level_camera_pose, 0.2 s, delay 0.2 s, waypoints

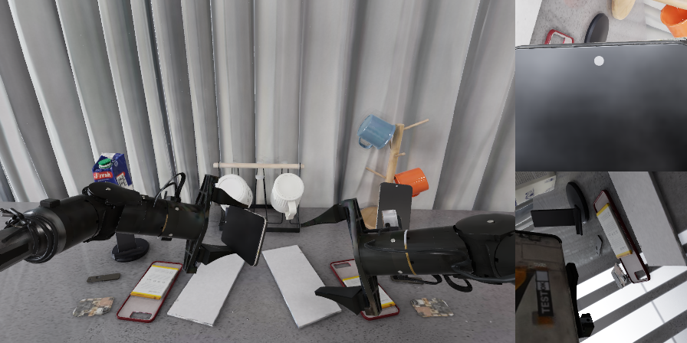R 99 306 381, -78 43 46, 19 85 -48, 100. L -44 299 453, 80 42 43, 22 -88 43, 73. Camera 476, 0 39 92, 100 0 0
R525577345422543546519585452100 L489575363580542543522412543073

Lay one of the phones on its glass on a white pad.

R516568349411526537506588453100 L494572363588525540502413549060
